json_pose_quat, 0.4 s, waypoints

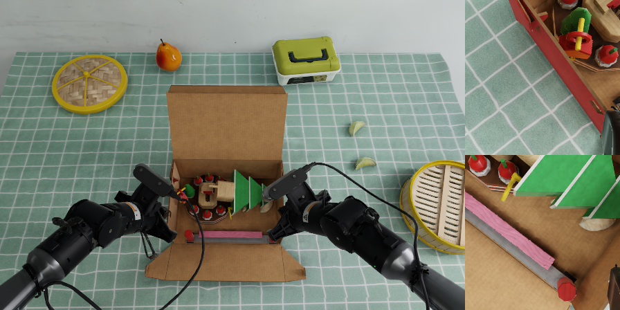R 250 -114 129, 37 30 -88, 59 -81 -3, 0. L 251 142 125, 37 -30 -88, -61 -79 1, 0. Camera 0 -3 851, 47 0 -88, 0 -100 0
{"right": {"position": [0.250, -0.114, 0.129], "rotation": [0.088, -0.923, -0.298, -0.227], "gripper": 0.000}, "left": {"position": [0.251, 0.142, 0.125], "rotation": [0.083, 0.918, -0.312, 0.230], "gripper": 0.000}}

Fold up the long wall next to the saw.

{"right": {"position": [0.202, -0.117, 0.128], "rotation": [0.075, -0.932, -0.279, -0.216]}, "left": {"position": [0.203, 0.147, 0.125], "rotation": [0.064, 0.928, -0.295, 0.218]}}
